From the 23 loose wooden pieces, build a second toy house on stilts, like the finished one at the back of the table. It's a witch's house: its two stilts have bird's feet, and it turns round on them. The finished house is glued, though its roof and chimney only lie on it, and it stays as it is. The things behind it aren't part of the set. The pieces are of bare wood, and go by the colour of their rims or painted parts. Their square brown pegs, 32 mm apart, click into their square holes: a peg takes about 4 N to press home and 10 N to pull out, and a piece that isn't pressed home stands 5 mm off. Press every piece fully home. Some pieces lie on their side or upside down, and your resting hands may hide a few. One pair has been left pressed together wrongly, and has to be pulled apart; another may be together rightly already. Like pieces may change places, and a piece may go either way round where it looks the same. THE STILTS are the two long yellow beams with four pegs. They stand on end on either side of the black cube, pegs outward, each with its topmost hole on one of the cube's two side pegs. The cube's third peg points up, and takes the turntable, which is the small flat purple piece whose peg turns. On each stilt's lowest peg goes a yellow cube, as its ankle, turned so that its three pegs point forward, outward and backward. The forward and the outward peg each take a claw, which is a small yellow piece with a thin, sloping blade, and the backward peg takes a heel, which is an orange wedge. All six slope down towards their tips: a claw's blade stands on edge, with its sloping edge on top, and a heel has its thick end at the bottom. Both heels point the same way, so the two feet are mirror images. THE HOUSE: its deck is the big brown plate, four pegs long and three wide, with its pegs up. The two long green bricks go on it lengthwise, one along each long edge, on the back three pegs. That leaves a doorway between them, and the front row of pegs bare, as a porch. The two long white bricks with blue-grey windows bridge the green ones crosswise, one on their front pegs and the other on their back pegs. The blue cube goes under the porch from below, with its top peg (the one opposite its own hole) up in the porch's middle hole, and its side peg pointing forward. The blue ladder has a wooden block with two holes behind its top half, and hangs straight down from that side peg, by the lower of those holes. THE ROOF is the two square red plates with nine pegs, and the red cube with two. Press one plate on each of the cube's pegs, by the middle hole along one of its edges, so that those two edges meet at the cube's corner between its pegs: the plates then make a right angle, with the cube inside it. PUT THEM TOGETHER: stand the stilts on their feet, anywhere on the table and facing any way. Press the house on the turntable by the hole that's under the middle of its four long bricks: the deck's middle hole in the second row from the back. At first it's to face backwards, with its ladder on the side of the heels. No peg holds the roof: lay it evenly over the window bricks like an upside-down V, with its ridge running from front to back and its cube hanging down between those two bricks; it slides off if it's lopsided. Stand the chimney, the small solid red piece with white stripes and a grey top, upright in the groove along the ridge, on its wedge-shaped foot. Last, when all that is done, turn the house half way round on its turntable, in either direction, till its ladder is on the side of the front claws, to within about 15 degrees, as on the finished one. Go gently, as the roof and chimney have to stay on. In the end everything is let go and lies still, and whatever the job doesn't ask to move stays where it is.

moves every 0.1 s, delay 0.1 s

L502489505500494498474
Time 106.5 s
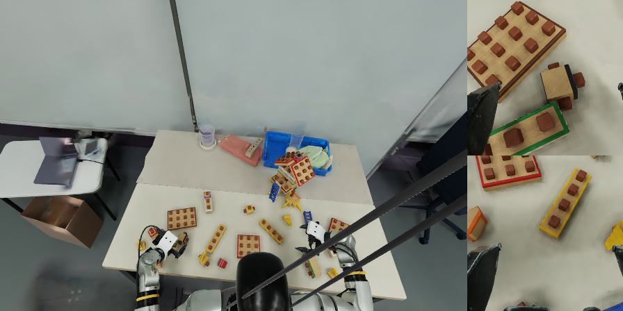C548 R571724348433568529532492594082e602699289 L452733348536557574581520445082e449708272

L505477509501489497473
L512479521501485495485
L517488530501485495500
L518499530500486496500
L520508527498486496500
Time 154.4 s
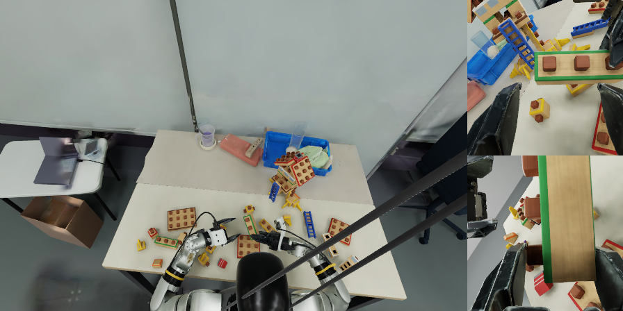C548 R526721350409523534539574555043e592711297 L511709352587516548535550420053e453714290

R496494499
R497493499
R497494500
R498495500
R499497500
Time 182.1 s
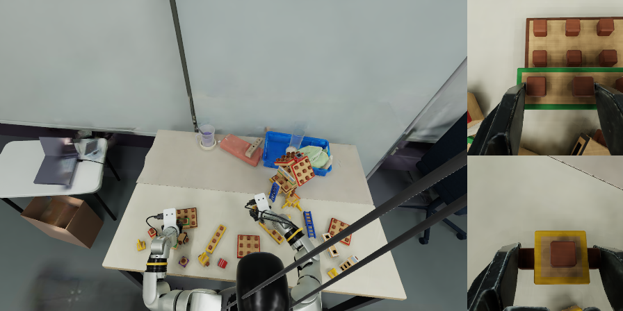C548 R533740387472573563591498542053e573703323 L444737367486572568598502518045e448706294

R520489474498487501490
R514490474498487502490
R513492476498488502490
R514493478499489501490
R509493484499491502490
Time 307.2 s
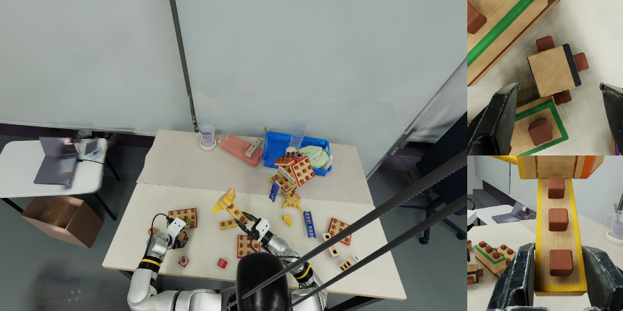C548 R511699358421496562562488578031e578720302 L452742351526587541583501444056e442692291

L499484496
L501491500
L501497501
hold
hold
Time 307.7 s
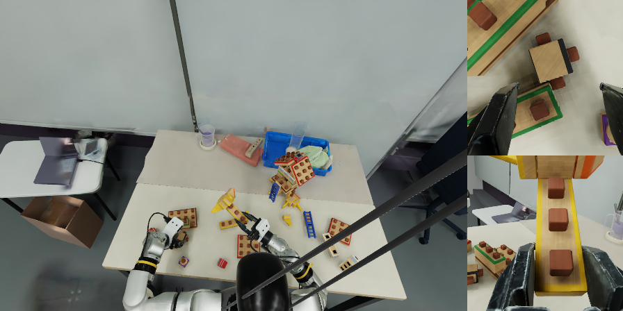C548 R511699358421496562562488578031e578720302 L452737349527587541583501444056e441687289

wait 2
L501499501495500502511
L502498502490500506511
L501501501486500509506
L497507495483498511500
L496508495484498510500
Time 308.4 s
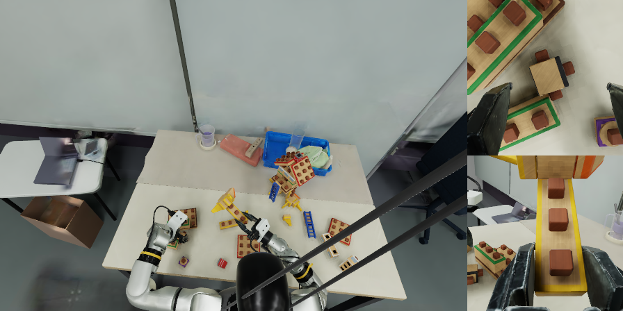C548 R511699358421496562562488578031e578720302 L454733352524591534582501442066e442686295

L497508495486499509500
L495508495490499507500
L496507495494499504500
L496505497498499502500
L498503499
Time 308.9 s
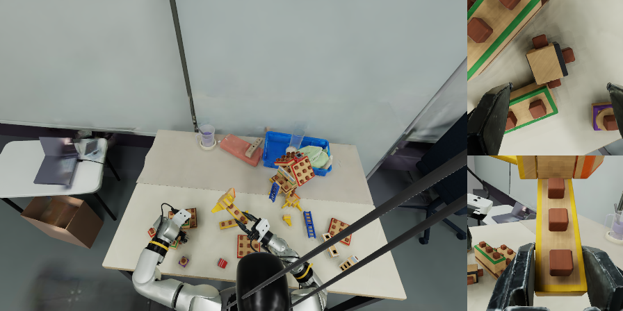C548 R511699358421496562562488578031e578720302 L454735351516597521582499443066e444685302

L499502500
hold
hold
hold
L501509504500497500500
L501518506500494500500
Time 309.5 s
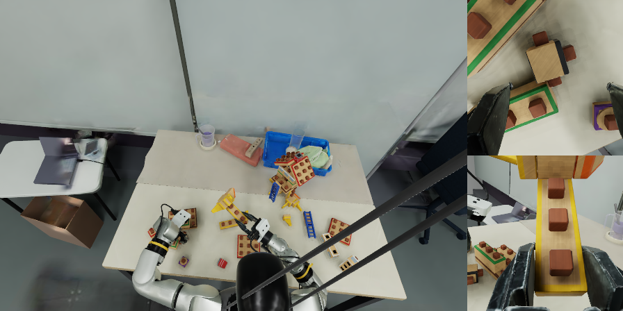C548 R511699358421496562562488578031e578720302 L454736351515597521583499444066e444686302

L501516505500494500500
L498515503500495501500
L498514502500497501500
L499516502
L499510502
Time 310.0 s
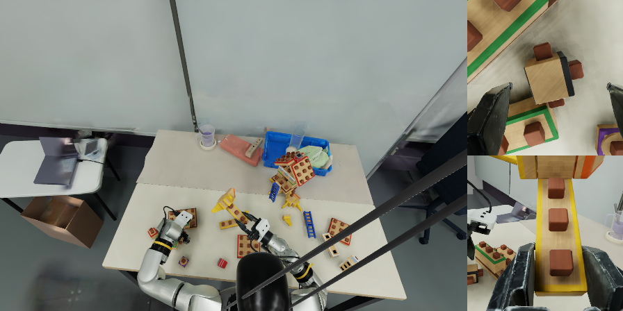C548 R511699358421496562562488578031e578720302 L454743353514597522586499449066e446691304

L500509501
L500509500
L500510500
L499509500
L499509499
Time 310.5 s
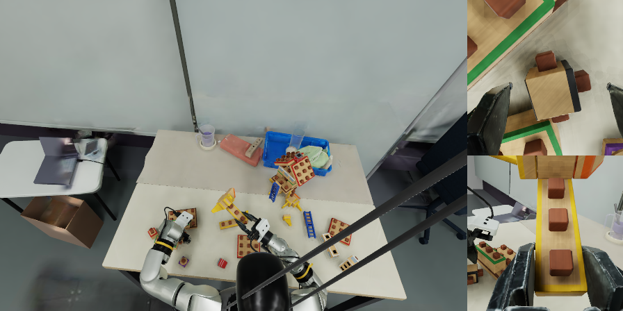C548 R511699358421496562562488578031e578720302 L455746354514596523586500450066e447693305

L500510499
L500508499
L500506499
L499504498499500501460
L499503498499500500460
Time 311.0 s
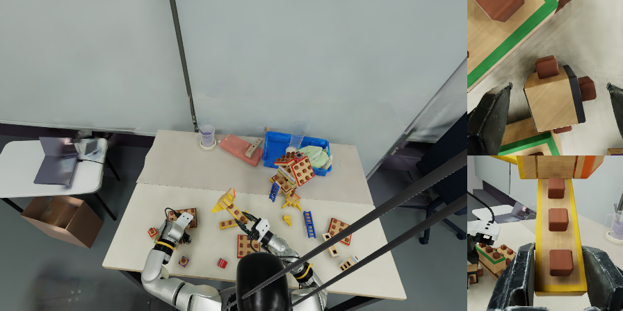C548 R511699358421496562562488578031e578720302 L455748355513596523586500450059e447694305

L500502498499500500460
L500502498499500500460
L500502498499500500460
L500502498499500500460
L500502498
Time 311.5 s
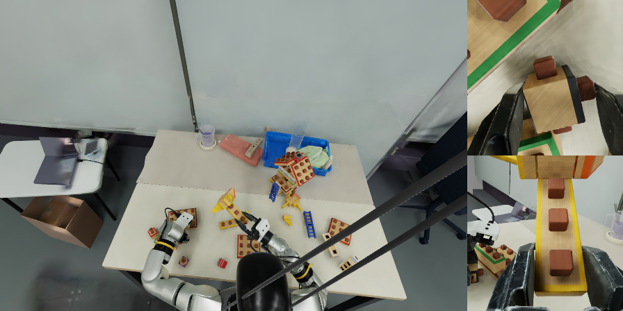C548 R511699358421496562562488578031e578720302 L455748355513596523586500450046e447695305

L500502498
L500502498
L500502498
L500502498
L500502498
L500502498
L500502498
L500502498499500500514
L500502498499500500512
L500501498499500500510
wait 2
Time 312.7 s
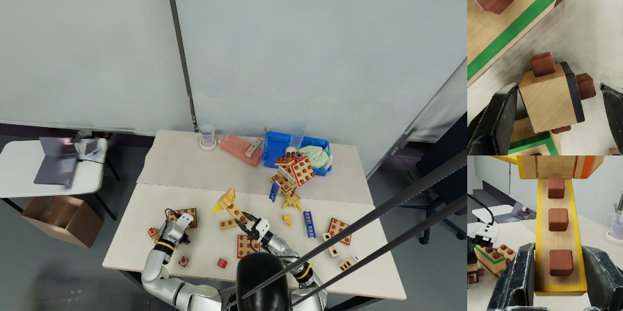C548 R511699358421496562562488578031e578720302 L455749354513597521586500450056e447694305

hold
L500492500
L499484498
L498475497
L499470496
L500471496
L501474495
